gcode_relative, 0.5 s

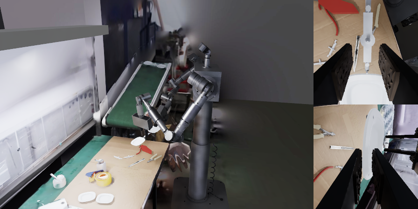R 319 80 247, 32 81 -49, 21 44 87, 11. L 386 219 238, -10 -18 -98, -86 51 0, 29. Camera 88 1769 1053, 13 -93 -34, -99 -13 0

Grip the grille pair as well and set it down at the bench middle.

T1 G91 G1 X0.0 Y0.0 Z0.0 A0.0 B0.0 C0.0 S5.6
T2 G91 G1 X0.1 Y0.5 Z-5.2 A0.0 B0.0 C0.0 S27.9
